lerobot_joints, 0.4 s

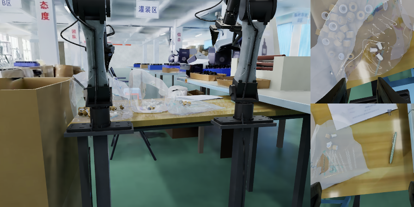R joints -13 76 97 -83 -6 -12, 275 -293 310, 48 1 -88, 2 -100 0, 98. L joints 3 69 69 -78 1 16, 219 257 193, 20 -1 -98, -23 -97 -3, 35. Camera -692 178 220, 97 -15 -19, -15 -99 0
{"right_j1.pos": -12.6, "right_j2.pos": 76.4, "right_j3.pos": 97.3, "right_j4.pos": -83.0, "right_j5.pos": -6.1, "right_j6.pos": -12.0, "right_grip.pos": 100, "left_j1.pos": 2.7, "left_j2.pos": 68.6, "left_j3.pos": 68.9, "left_j4.pos": -78.4, "left_j5.pos": 1.2, "left_j6.pos": 16.2, "left_grip.pos": 36}

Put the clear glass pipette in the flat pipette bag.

{"right_j1.pos": -12.6, "right_j2.pos": 76.4, "right_j3.pos": 97.3, "right_j4.pos": -83.0, "right_j5.pos": -6.1, "right_j6.pos": -12.0, "right_grip.pos": 100, "left_j1.pos": -7.1, "left_j2.pos": 67.8, "left_j3.pos": 48.5, "left_j4.pos": -70.3, "left_j5.pos": 0.0, "left_j6.pos": 20.5, "left_grip.pos": 36}
